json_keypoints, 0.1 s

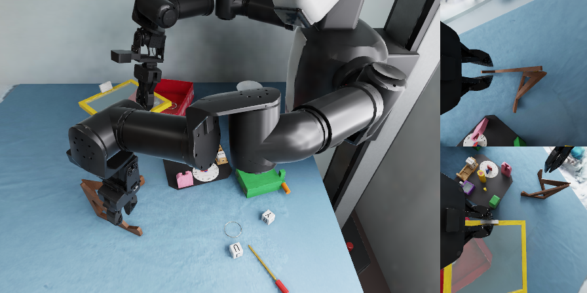R 583 -112 140, 23 26 -94, 74 -68 -1, 10. L 573 286 75, 19 -10 -98, -49 -87 0, 24. Camera 315 703 724, -1 -73 -68, -100 1 0
{"right": {"points": [555.7, -143.0, 252.4, 572.0, -102.2, 139.7, 594.2, -122.5, 139.6]}, "left": {"points": [550.0, 298.3, 192.1, 562.3, 266.4, 75.0, 583.9, 305.0, 75.1]}}

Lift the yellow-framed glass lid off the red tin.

{"right": {"points": [558.8, -130.7, 253.5, 573.5, -91.4, 140.6, 590.2, -102.4, 140.8]}, "left": {"points": [550.2, 298.4, 192.1, 562.5, 266.3, 75.0, 584.3, 305.1, 75.1]}}
